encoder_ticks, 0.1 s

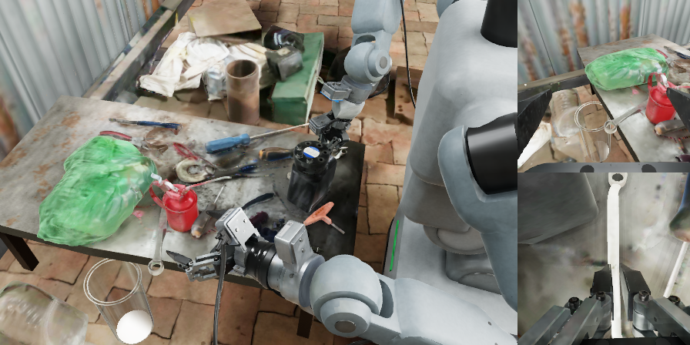R joints -126 -44 51 138 103 -13 29, 274 -133 14, 23 26 -94, 75 -66 0, 9. L joints 98 -62 -73 -135 -37 35 27, 421 331 246, 93 -26 -26, -27 -96 -4, 101. Camera 169 717 859, 21 -66 -72, -95 -31 0
620,1552,2623,3616,3219,1905,2379,9,3166,1340,1218,515,1622,2443,2352,101

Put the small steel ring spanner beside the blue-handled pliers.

628,1552,2625,3618,3229,1896,2375,0,3166,1340,1218,515,1622,2443,2352,101
